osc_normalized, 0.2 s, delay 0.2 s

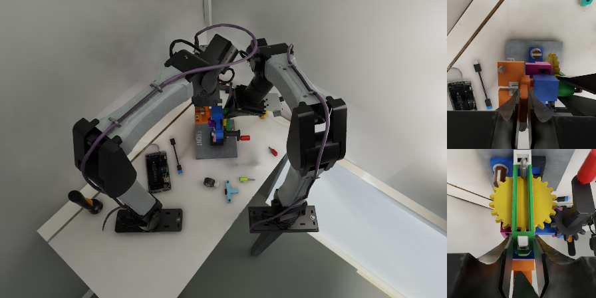R 293 -42 161, -1 36 -93, -100 -5 -1, 24. L 294 26 210, 57 3 -82, 4 -100 -1, 8. Camera -192 -8 837, 47 -2 -88, -2 -100 1

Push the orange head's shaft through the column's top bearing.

[0.002, -0.016, -0.006, -0.010, 0.002, -0.014, 0.69, 0.000, 0.000, 0.000, 0.000, 0.000, 0.000, 1.00]
